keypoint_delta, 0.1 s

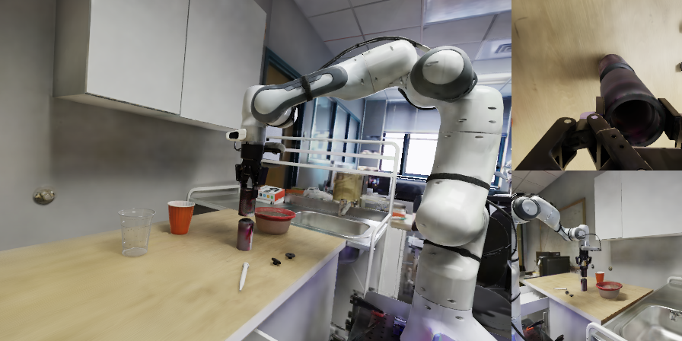R -10 128 816, 2 100 -2, 67 -2 -75, 55. Camera 464, 1 6 100, 100 -9 0

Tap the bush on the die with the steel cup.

R501530498525500474471502533
